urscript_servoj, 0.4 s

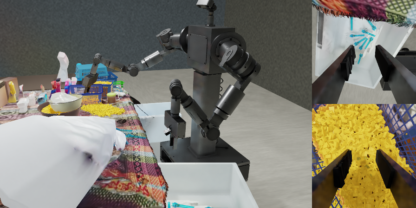R joints 148 -58 -83 -50 -7 90 22, 733 -624 109, 33 -24 -91, -59 -81 0, 37. L joints 55 73 -87 -106 -15 140 -22, 422 526 128, 2 -2 -100, 1 -100 2, 31. Camera 935 1679 815, -32 -88 -34, -94 34 0
servoj([2.5881, -1.0146, -1.4427, -0.8809, -0.1146, 1.5625, 0.3775]) # right
rq_move(157) # right
servoj([0.9663, 1.2818, -1.5174, -1.8514, -0.2575, 2.4461, -0.3842]) # left
rq_move(172) # left

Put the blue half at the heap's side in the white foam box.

servoj([2.7350, -1.0407, -1.4036, -0.9777, -0.2288, 1.7645, 0.2764]) # right
rq_move(158) # right
rq_move(174) # left
